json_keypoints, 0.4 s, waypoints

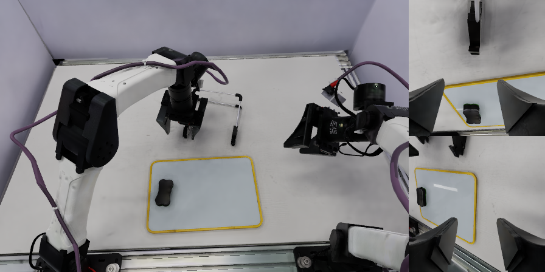R 254 -237 127, 47 54 -70, 6 -81 -59, 52. L 358 64 64, 14 1 -99, -25 -97 -5, 70. Camera -125 -4 719, 58 0 -82, -3 -100 -2
{"right": {"points": [197.1, -301.9, 210.5, 251.7, -208.2, 147.8, 255.7, -266.2, 105.7]}, "left": {"points": [341.9, 62.3, 183.1, 347.2, 20.5, 62.1, 369.2, 107.2, 66.3]}}

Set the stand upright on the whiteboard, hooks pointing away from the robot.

{"right": {"points": [197.2, -301.7, 210.3, 251.8, -208.1, 147.5, 255.9, -265.9, 105.6]}, "left": {"points": [367.8, 56.7, 193.6, 377.2, 7.9, 75.4, 400.8, 95.3, 75.8]}}
